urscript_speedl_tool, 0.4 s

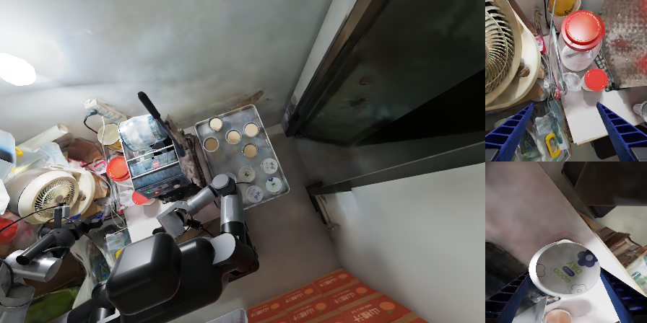R -313 1144 -77, -1 100 0, -32 0 -95, 102. L -654 909 -47, -6 84 54, 100 1 9, 103. Camera 1217, 0 98 20, 100 0 0

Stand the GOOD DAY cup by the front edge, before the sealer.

speedl(in_tool([-0.001, 0.000, 0.002, -0.02, -0.18, -0.24]), a=5) # right
rq_move(0) # right
speedl(in_tool([0.000, 0.000, 0.000, 0.00, 0.00, 0.00]), a=5) # left
rq_move(0) # left
